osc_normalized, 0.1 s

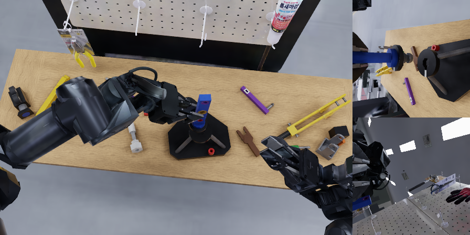R 367 -180 441, 30 84 45, 93 -15 -35, 26. L 462 -18 363, 10 -78 -62, 98 17 -5, 16. Camera 136 -7 1164, 36 4 -93, 11 -99 0

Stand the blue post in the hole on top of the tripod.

[0.000, 0.000, 0.000, 0.000, 0.000, 0.000, 0.49, 0.024, -0.005, -0.021, -0.012, -0.029, 0.025, 1.00]
